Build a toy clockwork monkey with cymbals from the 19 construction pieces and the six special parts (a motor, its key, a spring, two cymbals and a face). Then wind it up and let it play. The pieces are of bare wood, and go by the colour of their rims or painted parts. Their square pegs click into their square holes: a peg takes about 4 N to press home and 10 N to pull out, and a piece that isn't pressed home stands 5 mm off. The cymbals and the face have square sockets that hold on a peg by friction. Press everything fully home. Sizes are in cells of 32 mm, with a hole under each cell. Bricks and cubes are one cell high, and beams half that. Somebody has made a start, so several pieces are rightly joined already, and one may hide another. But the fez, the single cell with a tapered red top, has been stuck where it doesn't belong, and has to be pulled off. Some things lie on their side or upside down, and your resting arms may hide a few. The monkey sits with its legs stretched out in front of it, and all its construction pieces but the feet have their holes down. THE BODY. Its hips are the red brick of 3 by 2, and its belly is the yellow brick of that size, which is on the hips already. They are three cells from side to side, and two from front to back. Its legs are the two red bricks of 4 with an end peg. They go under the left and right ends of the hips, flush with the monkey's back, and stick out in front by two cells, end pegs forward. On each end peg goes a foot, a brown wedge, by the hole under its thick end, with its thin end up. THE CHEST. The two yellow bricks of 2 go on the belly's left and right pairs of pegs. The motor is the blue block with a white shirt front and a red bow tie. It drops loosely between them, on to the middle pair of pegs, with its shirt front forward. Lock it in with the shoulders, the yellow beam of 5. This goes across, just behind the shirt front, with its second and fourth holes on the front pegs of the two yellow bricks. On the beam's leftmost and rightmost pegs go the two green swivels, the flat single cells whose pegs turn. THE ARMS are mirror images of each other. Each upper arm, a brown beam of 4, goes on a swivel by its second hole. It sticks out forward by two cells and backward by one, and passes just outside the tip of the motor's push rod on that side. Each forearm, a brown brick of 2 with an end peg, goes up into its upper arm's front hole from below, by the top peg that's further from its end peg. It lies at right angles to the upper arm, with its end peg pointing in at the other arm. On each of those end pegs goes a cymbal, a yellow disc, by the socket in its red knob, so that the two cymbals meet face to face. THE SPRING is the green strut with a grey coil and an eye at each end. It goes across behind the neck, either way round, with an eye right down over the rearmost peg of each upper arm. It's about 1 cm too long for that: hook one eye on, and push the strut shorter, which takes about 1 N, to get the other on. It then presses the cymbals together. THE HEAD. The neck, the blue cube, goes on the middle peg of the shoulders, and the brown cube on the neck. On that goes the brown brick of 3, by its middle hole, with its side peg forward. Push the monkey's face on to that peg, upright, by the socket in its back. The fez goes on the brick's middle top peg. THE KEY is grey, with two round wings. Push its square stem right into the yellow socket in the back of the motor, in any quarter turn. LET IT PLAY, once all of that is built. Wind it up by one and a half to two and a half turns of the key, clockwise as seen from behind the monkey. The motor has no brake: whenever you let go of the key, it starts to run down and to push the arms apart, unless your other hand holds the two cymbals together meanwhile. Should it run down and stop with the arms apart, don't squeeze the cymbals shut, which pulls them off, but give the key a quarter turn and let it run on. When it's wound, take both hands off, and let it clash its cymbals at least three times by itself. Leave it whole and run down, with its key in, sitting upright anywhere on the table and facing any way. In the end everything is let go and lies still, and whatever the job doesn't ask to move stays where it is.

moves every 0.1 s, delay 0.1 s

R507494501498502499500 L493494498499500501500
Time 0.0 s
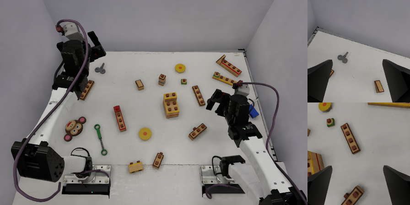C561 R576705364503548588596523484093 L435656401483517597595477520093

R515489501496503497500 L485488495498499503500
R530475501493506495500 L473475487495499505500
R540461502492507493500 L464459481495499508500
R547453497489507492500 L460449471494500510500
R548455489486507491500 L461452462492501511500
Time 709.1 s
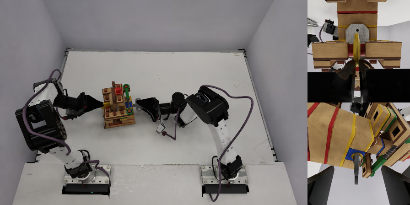C561 R484717367401500484505406465086 L444705360575564513483500599008

hold
hold
hold
R500500500500500500460
R500499500500500500460
R500499500500500500460
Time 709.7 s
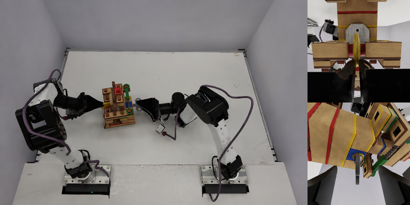C561 R484717367401501484505406466047 L444705360575564513483500599008

R500499500500500500460
R500499500500500500460
R500499500500500500474
R500500500500500500494
R500500501500500500494
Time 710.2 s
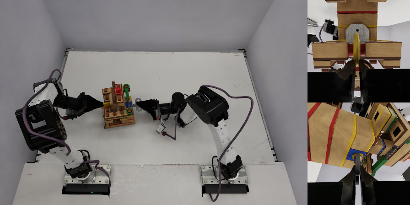C561 R484717367401501484505406466006 L444705360575564513483500599008

R500500501500500500494
R500500500489500498494
R500500500479500497494
R500500500461500493494
R500500501445500490494
R500500500434500488494
R500500500428500487494
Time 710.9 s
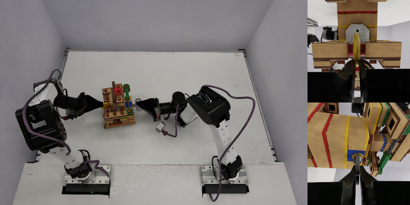C561 R484717367401500483499400502006 L444705360575564513483500599008

R500500500426500487494
R500500500425500486494
R500500500424499486494
R500500500423499486494
R500500500423499486494
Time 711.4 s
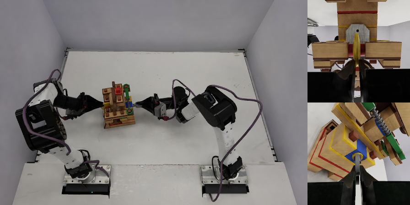C561 R484717366401500483487433573006 L444705360575564513483500599008

R500500500423500486494
R500500500423500486494
R500500500424500486494
R500500500425500487494
R500500500425500486494
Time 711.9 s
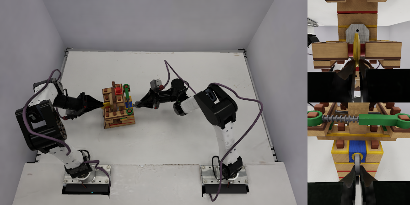C561 R484716366402500482483513598006 L444705360575564513483500599008

R500499500425500486494
R500499500425500486494
R500499500425500486494
R500499501425500486494
R500499501425500487494
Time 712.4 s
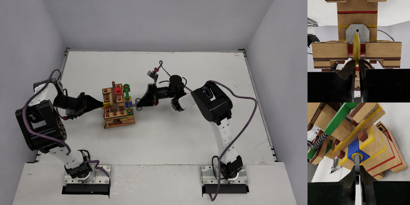C561 R484716366401500483491583554006 L444705360575564513483500599008

R500499501426500487494
R500499501435500489494
R500499502444500490494
R500500502463500494494
R500500502478500496494
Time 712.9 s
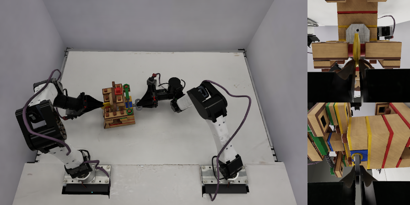C561 R484716367401501484503599484006 L444705360575564513483500599008

R500500502489500499494
R500500502494500500494
R500500502497500500494
hold
hold
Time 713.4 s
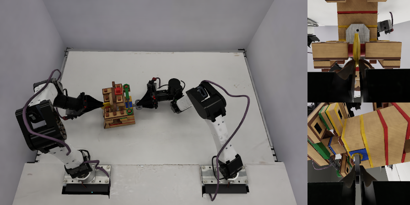C561 R484716367401500483505596474006 L444705360575564513483500599008

hold
hold
hold
hold
hold
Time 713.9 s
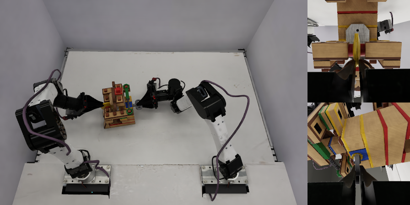C561 R484716367401500483505596474006 L444705360575564513483500599008

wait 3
L500501500500500500516
L500500500500500500516
L500500500500500500514
hold
L498501502
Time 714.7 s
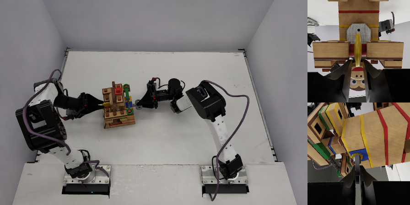C561 R484716367401500483505596474006 L445704359576564512484501599023

L498501502
L498501502
L488495500
L478489498
L466481496
L457474495502500501500
L460474492
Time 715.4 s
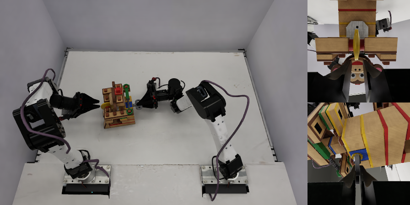C561 R484716367401500483505597475006 L438701360576564514482500598023

L467475487500503501500
L482483487499504500500
L492490490498504500500
L498495493498504500500
L498497496
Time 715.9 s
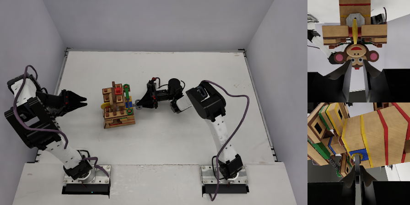C561 R484716367401500483505597475006 L428695358575564515481499598023

L497497498
L497498499
L497498500
hold
hold
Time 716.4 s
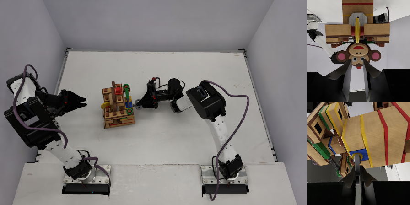C561 R484716367402500483505597475006 L428694357575564513484499599023

hold
hold
hold
hold
R500500500500500500540
R500500500500500500540
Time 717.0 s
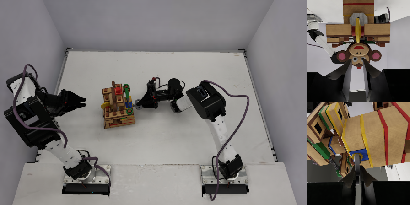C561 R483716367401500483505597474011 L428694357575565512484500599023

R500500499500500500540
R501498496502498501540
R502497495502497501540
R502497495502497501532
R502497496502498501509
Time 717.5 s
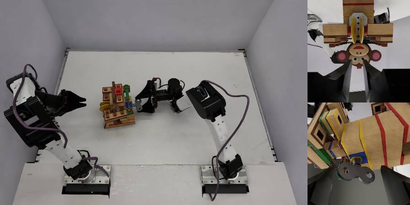C561 R483716368401501486505596472088 L428694357575565512484500599023

R502498496502498501500
R502498496502498501500
R501498496
R501498497
R511498501
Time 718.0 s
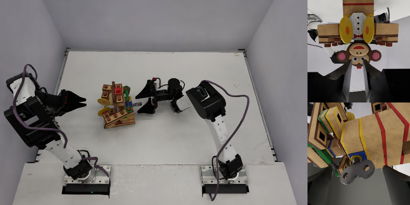C561 R483716368401501484505596473092 L428694357575565512484500599023

R519498504
R523499505
R522499506
R520498505
R516497502
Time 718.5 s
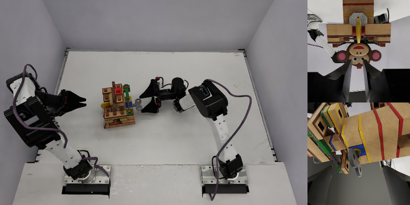C561 R489717369401501484505596474092 L428694357575565512484500599023

R514496501
R514495502
R514494503
R514494502
R513494502
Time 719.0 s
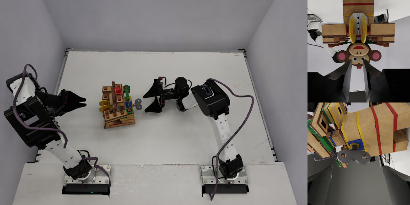C561 R493718370401501483505596473092 L428694357575565512484500599023

R510493501
R507492501
R505492501
R504492500
R504492501
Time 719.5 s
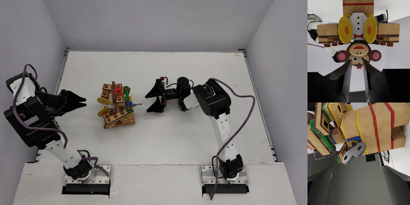C561 R495718370402501482505596473092 L428694357575565512484500599023

R504492501
R503492501
R502492502
R501494501
hold
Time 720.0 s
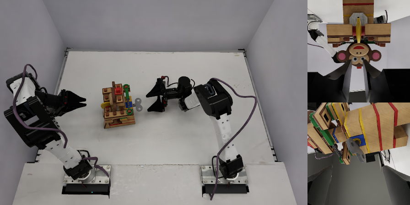C561 R496715370401500483504597475092 L428694357575565512484500599023

hold
R500503500
R500502500
R500502500
R500502500
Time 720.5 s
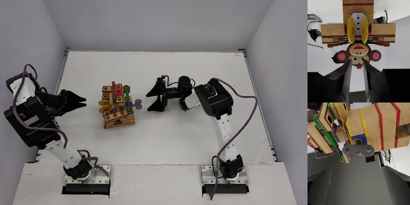C561 R496715370401500483504597475092 L428694357575565512484500599023

hold
hold
hold
hold
hold
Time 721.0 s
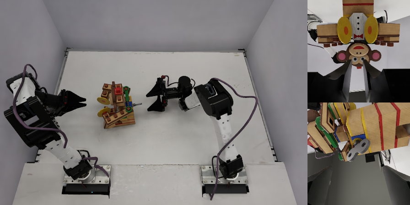C561 R496715370401500483504597475092 L428694357575565512484500599023

hold
hold
hold
hold
hold
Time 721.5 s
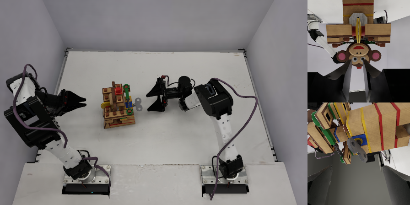C561 R496715370401500483504597475092 L428694357575565512484500599023

hold
hold
hold
hold
hold
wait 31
done
